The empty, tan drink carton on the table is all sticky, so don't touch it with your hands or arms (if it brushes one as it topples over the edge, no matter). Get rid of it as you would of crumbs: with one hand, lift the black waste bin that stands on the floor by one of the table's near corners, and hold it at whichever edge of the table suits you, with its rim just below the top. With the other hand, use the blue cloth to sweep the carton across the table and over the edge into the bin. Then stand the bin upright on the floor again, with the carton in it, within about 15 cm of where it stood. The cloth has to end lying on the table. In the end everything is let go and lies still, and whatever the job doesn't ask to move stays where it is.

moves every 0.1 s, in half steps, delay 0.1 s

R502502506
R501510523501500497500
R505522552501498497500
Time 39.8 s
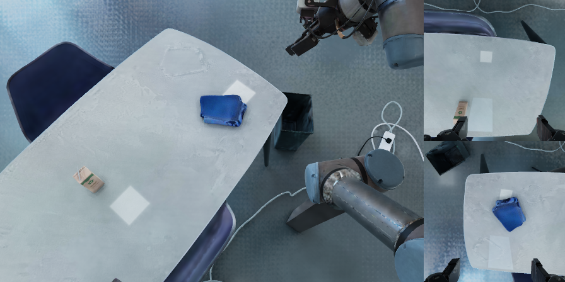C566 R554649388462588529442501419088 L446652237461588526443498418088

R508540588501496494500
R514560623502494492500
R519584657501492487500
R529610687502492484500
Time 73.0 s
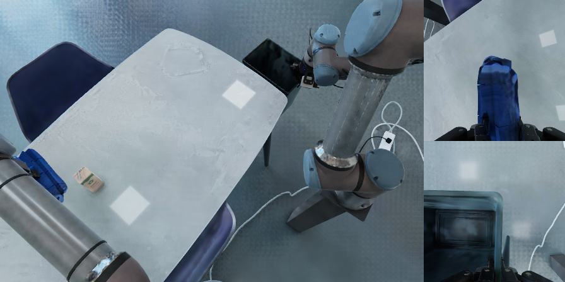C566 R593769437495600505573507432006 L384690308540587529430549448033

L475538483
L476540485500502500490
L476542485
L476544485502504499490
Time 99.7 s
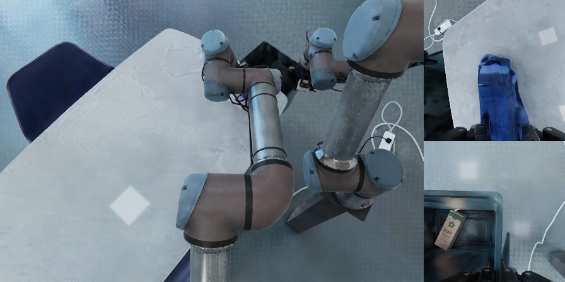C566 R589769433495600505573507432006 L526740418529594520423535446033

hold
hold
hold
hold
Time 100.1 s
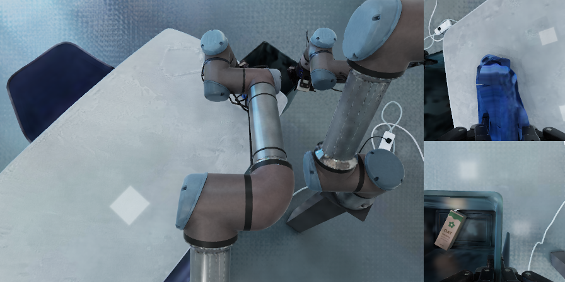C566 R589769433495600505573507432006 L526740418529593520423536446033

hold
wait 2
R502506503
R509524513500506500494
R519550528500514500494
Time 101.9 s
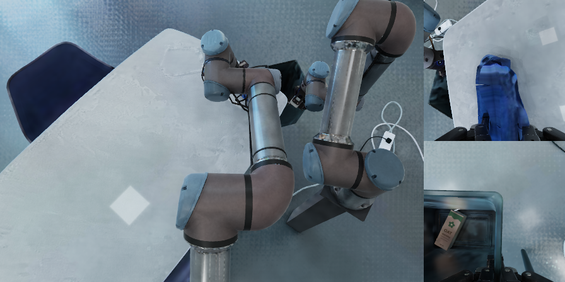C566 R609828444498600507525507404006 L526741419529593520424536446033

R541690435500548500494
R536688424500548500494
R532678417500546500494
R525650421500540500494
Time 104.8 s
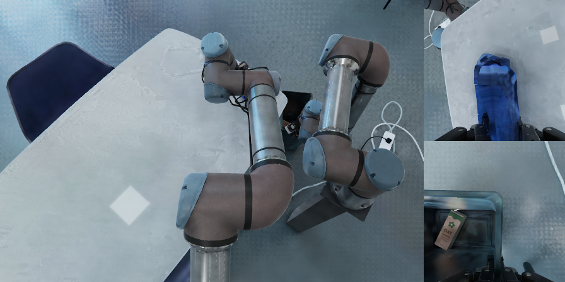C566 R617871428500600507491507401006 L526742419529593521424536447033

R500508500 L501512497
R500508500 L501510497
R500508500 L501510497
R500508500 L501510497
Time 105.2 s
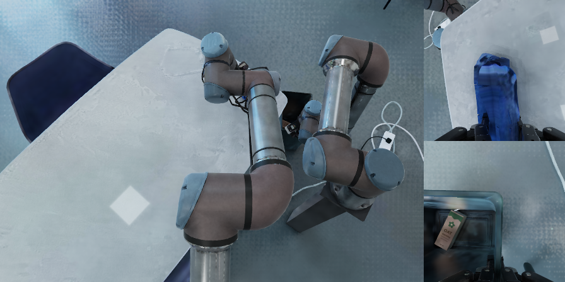C566 R617872428500600507491507401006 L526743419529593521424536447033

R500508500 L501510497
R500508500 L501510497
R498506501 L501510497
L501510497
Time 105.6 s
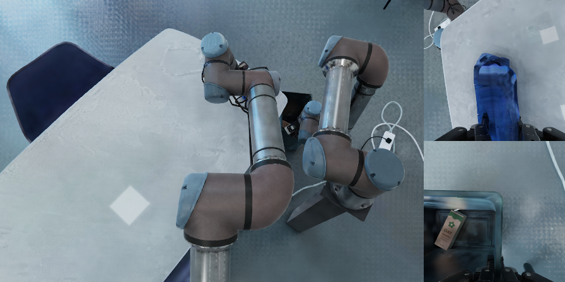C566 R617873428500600507491507401006 L526743419529593521424536447033

L501510497
L501510497
L501510497
L501510497
L501510497
L501510497
L501510497
L501510497
L501510497
L501510497
R502498499500500500540 L501510497498500501540
R502498499500500500540 L501510497498500501540
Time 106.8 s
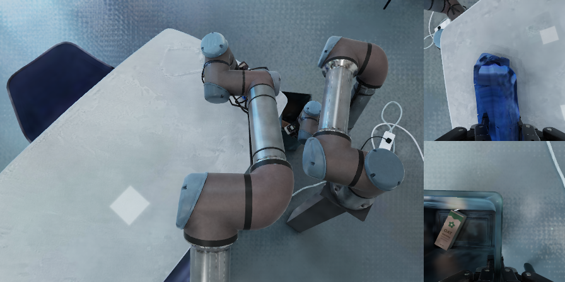C566 R617873428500600507491507401006 L526743419529593521424536447033

R502498499500500500540 L501508497498500501540
R500498500500500500540 L501508497500500500540
R501494502500500500540 L502502496500500500540
R501492502500500500540 L501496497500500500531
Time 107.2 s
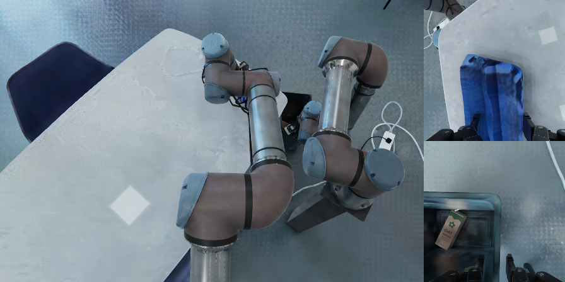C566 R617873428500600507491507401037 L526744419529593520423535446064

R501480502502500499540 L501480494500500500516
R501470502500500500540 L500466493500500500515
R501460502500500500536 L501454490502500499509
R501454502500500500524 L500448488
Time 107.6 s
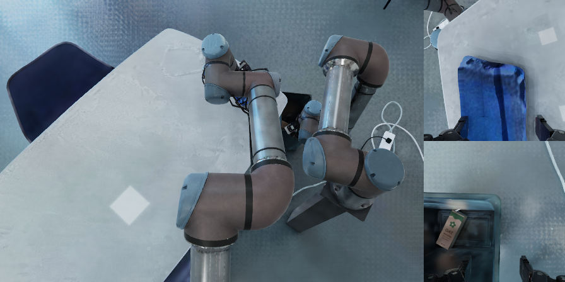C566 R617871428500600507491507401071 L526743418529594520423535446087

R501452502500500500508 L501446487
R500458500 L501452490
R498458501 L501450490
R498458501 L501450490
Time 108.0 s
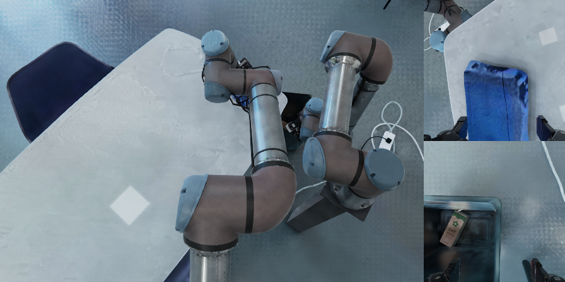C566 R617866428500600507491507401087 L526738416529593520423536446088

R498454501 L500448488
R498452501 L500444488
R500450500 L501444487
R500450500 L501442487
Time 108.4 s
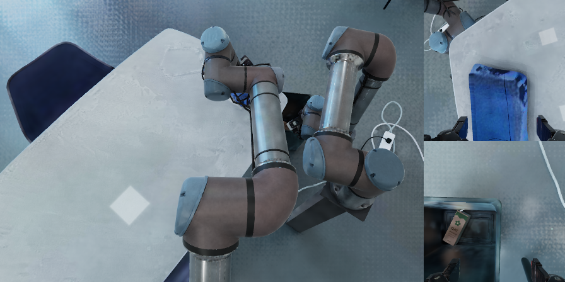C566 R617860428500600507491507401087 L526733415529593520423536446088

R500450500 L500442486
R500458500 L500450488
R501470502 L502462492
R501482502 L501474494
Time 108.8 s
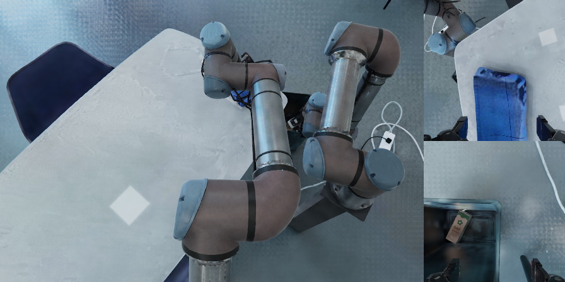C566 R617855428500600507491507401087 L526728413529593520424536446088

R501490502 L501482497
R498496501 L500486500
R498498501 L500488500
L501490502
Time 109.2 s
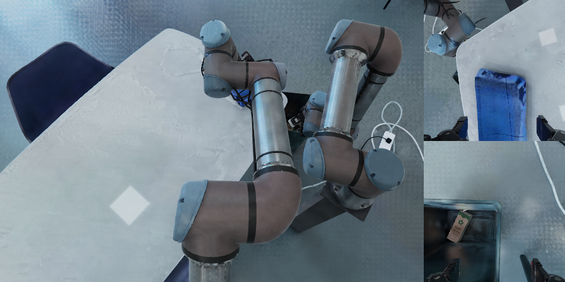C566 R617853428500600507491507401087 L526726413529593520424536446088

L501492502
L501494502
hold
hold
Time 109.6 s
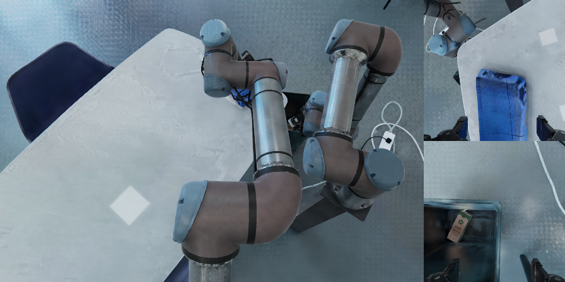C566 R617853428500600507491507401087 L526725413530593521424536446088

hold
hold
hold
hold
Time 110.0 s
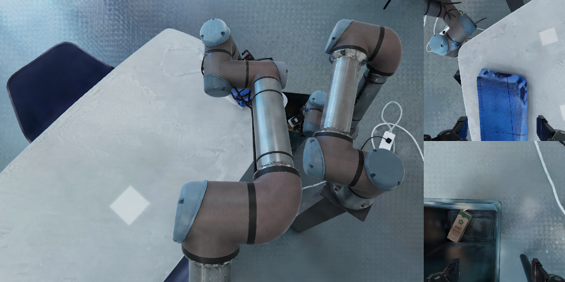C566 R617853428500600507491507401087 L526724413530593521424536447088

hold
hold
hold
hold
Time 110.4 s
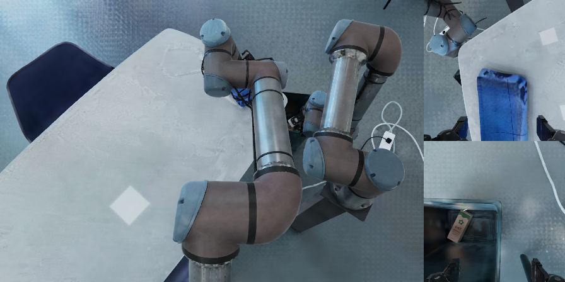C566 R617853428500600507491507401087 L526724413530593521424536447088

hold
hold
hold
hold
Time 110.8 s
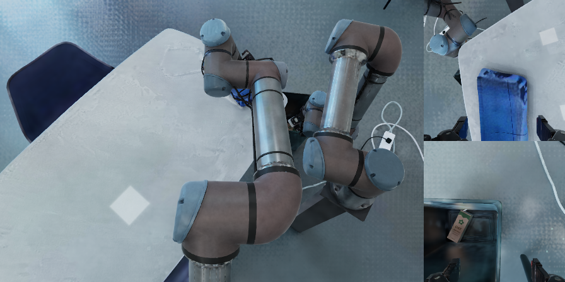C566 R617853428500600507491507401087 L526724413530593521424536447088

hold
hold
hold
hold
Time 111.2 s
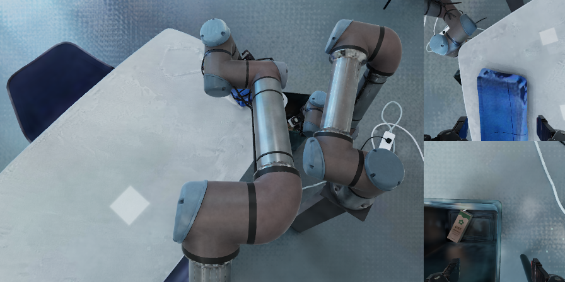C566 R617853428500600507491507401087 L526724413530593521424536447088

done
